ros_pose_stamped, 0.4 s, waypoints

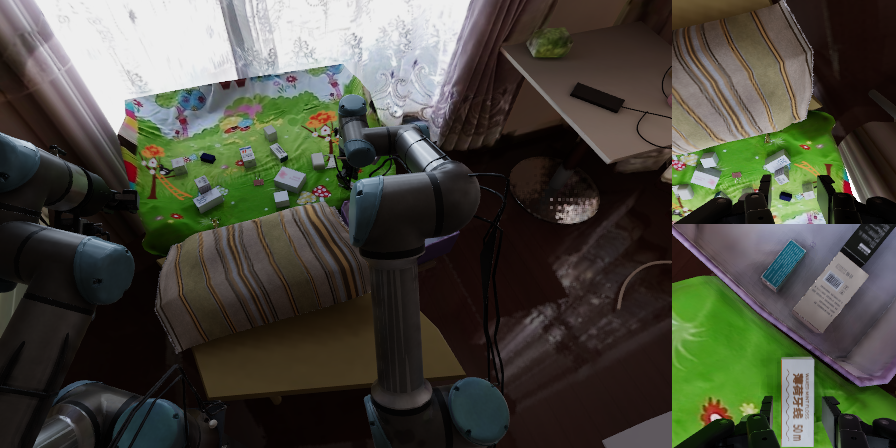R 735 -129 159, 0 0 -100, -82 57 0, 44. L 377 360 541, 45 0 -89, 2 100 1, 41. Camera -129 -37 1179, 57 -3 -82, -6 -100 -1
right_pose: {position: {x: 0.7349, y: -0.1294, z: 0.1593}, orientation: {x: -0.462, y: 0.887, z: -0.001, w: 0.002}}
right_gripper: {position: 0.0436}
left_pose: {position: {x: 0.3773, y: 0.3603, z: 0.5415}, orientation: {x: 0.011, y: 0.973, z: 0.005, w: 0.230}}
left_gripper: {position: 0.0406}

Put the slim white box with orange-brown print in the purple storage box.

right_pose: {position: {x: 0.7340, y: -0.1303, z: 0.1472}, orientation: {x: -0.466, y: 0.885, z: -0.001, w: 0.001}}
right_gripper: {position: 0.0256}
left_pose: {position: {x: 0.3772, y: 0.3601, z: 0.5417}, orientation: {x: 0.011, y: 0.973, z: 0.005, w: 0.230}}
left_gripper: {position: 0.0402}
